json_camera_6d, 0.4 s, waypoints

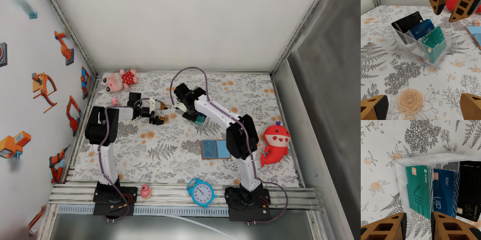R 70 -27 981, 11 22 97, 49 -86 14, 23. L -79 -35 1030, 97 6 26, 8 86 -50, 66. Camera 946, -1 -48 -87
{"right": {"position": [0.070, -0.027, 0.981], "rotation": [-0.865, -0.459, 0.203, 0.489, -0.861, 0.137], "gripper": 0.023}, "left": {"position": [-0.079, -0.035, 1.030], "rotation": [0.250, -0.501, -0.829, 0.079, 0.864, -0.498], "gripper": 0.066}}

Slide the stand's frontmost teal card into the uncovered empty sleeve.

{"right": {"position": [0.080, -0.035, 0.997], "rotation": [-0.894, -0.379, 0.237, 0.415, -0.902, 0.120], "gripper": 0.013}, "left": {"position": [-0.078, -0.035, 1.030], "rotation": [0.250, -0.501, -0.829, 0.079, 0.864, -0.498], "gripper": 0.066}}
